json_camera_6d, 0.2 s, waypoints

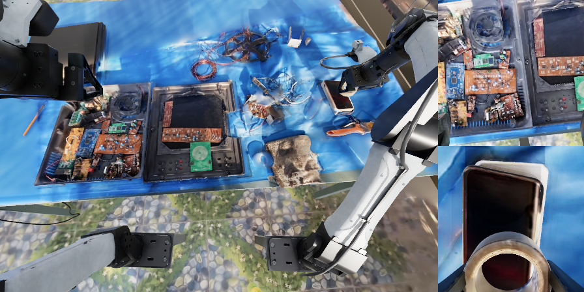R 436 -195 612, -1 17 99, 99 -14 3, 54. L -265 -102 319, 1 -4 100, 100 4 -1, 98. Camera 547, -1 -42 -91
{"right": {"position": [0.436, -0.195, 0.612], "rotation": [-0.147, -0.975, 0.167, 0.989, -0.144, 0.031], "gripper": 0.054}, "left": {"position": [-0.265, -0.102, 0.319], "rotation": [0.035, -0.998, -0.044, 0.999, 0.035, -0.013], "gripper": 0.098}}

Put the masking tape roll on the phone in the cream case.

{"right": {"position": [0.429, -0.197, 0.614], "rotation": [-0.141, -0.978, 0.156, 0.990, -0.136, 0.043], "gripper": 0.014}, "left": {"position": [-0.265, -0.102, 0.319], "rotation": [0.035, -0.998, -0.043, 0.999, 0.035, -0.013], "gripper": 0.098}}
